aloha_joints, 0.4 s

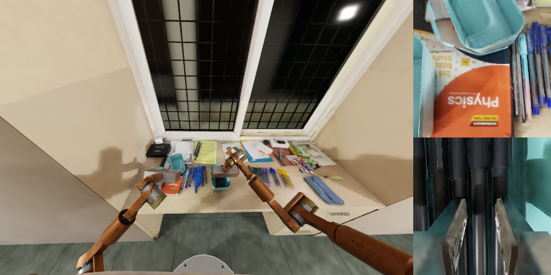R joints 145 -93 -111 -78 9 98 39, 613 -110 31, 34 1 -94, 2 -100 0, 16. L joints 61 105 -56 -113 29 99 -39, 554 212 147, 67 0 -74, -3 -100 -3, 84. Base. Camera 161 -3 737, 78 1 -63, 2 -100 1
[1.061, 1.840, -0.971, -1.968, 0.500, 1.725, -0.672, 1.00, 2.534, -1.629, -1.940, -1.364, 0.155, 1.705, 0.676, 0.19, 0.000, 0.000, 0.000]

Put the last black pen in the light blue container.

[1.061, 1.840, -0.971, -1.968, 0.500, 1.725, -0.672, 1.00, 2.561, -1.629, -1.924, -1.415, 0.157, 1.792, 0.674, 0.27, 0.000, 0.000, 0.000]
